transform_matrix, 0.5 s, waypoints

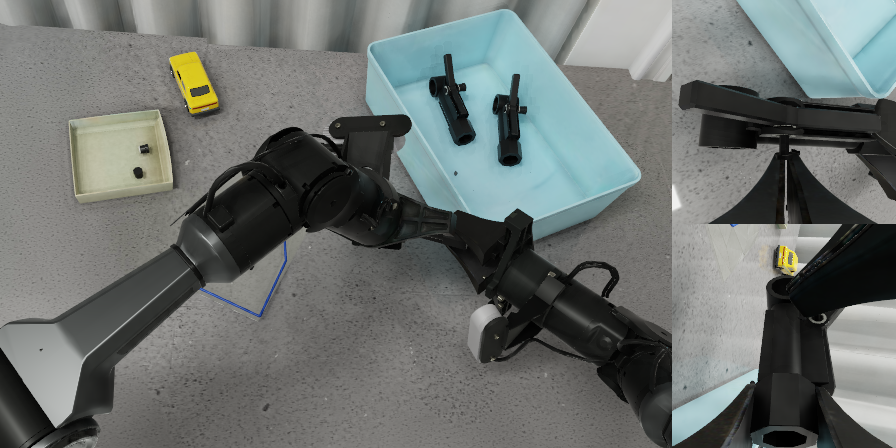R 337 -210 125, 74 62 -24, 18 17 97, 30. L 336 -136 135, 26 -51 -82, -29 -85 43, 0. Camera 0 -3 714, 50 -10 -86, -2 -99 11
right matrix: -0.646 0.177 0.743 0.337 0.763 0.166 0.624 -0.210 -0.013 0.970 -0.242 0.125; gripper: 0.030
left matrix: 0.920 -0.294 0.260 0.336 -0.130 -0.853 -0.505 -0.136 0.371 0.431 -0.823 0.135; gripper: 0.000

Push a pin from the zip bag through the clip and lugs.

right matrix: -0.681 0.149 0.717 0.331 0.731 0.173 0.660 -0.200 -0.026 0.974 -0.227 0.129; gripper: 0.000
left matrix: 0.911 -0.297 0.286 0.354 -0.109 -0.844 -0.526 -0.145 0.397 0.448 -0.801 0.146
